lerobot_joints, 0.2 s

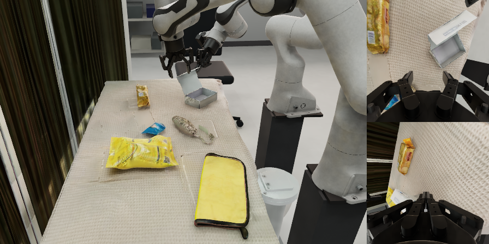R joints 44 -48 -104 -149 0 149 -59, 363 -487 105, 53 52 -67, -47 -47 -74, 1. L joints -26 36 -24 -87 4 118 -16, 459 -267 170, -17 -9 -98, -96 -21 18, 64. Camera 507 967 641, -4 -87 -50, -100 5 0
{"right_j1.pos": 44.2, "right_j2.pos": -48.2, "right_j3.pos": -104.3, "right_j4.pos": -149.5, "right_j5.pos": -0.5, "right_j6.pos": 149.3, "right_j7.pos": -59.4, "right_grip.pos": 2, "left_j1.pos": -26.0, "left_j2.pos": 36.5, "left_j3.pos": -24.1, "left_j4.pos": -86.9, "left_j5.pos": 3.9, "left_j6.pos": 117.5, "left_j7.pos": -15.8, "left_grip.pos": 75}

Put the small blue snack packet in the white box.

{"right_j1.pos": 53.4, "right_j2.pos": -42.2, "right_j3.pos": -105.2, "right_j4.pos": -145.3, "right_j5.pos": -1.1, "right_j6.pos": 150.9, "right_j7.pos": -53.1, "right_grip.pos": 0, "left_j1.pos": -21.5, "left_j2.pos": 33.6, "left_j3.pos": -25.3, "left_j4.pos": -93.4, "left_j5.pos": 5.8, "left_j6.pos": 120.1, "left_j7.pos": -2.0, "left_grip.pos": 75}
